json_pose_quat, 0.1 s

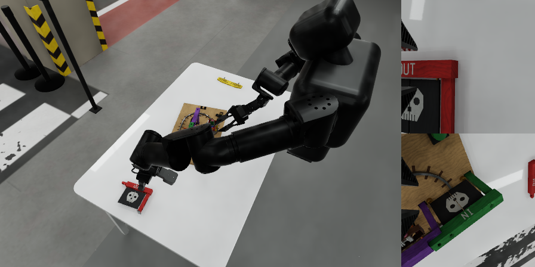R 364 26 169, 61 47 -64, 79 -36 49, 26. L 529 419 69, 26 7 -96, -19 98 2, 39. Camera 49 745 1082, 31 -55 -78, -87 -50 0
{"right": {"position": [0.364, 0.026, 0.169], "rotation": [0.008, 0.707, 0.566, 0.424], "gripper": 0.026}, "left": {"position": [0.529, 0.419, 0.069], "rotation": [0.131, -0.091, 0.987, 0.024], "gripper": 0.039}}

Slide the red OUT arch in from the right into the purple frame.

{"right": {"gripper": 0.027}, "left": {"position": [0.531, 0.419, 0.054], "rotation": [0.130, -0.089, 0.987, 0.025]}}
